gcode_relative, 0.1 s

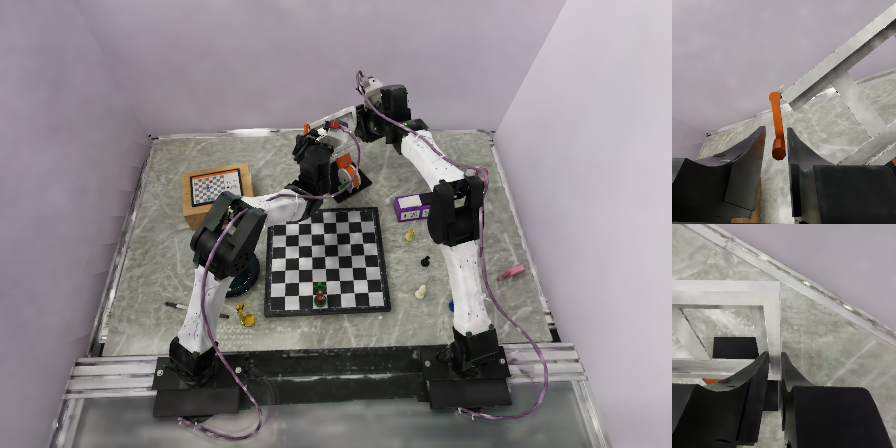R 628 -93 153, 72 48 -50, 53 -84 -3, 11. L 558 63 191, 99 10 0, 8 -84 -53, 21. Camera -173 22 953, 52 -4 -86, -4 -100 2

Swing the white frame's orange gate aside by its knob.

T1 G91 G1 X0.0 Y0.0 Z0.0 A0.0 B0.0 C0.0 S0.0
T2 G91 G1 X-0.2 Y1.3 Z1.2 A1.5 B0.9 C-1.2 S20.3
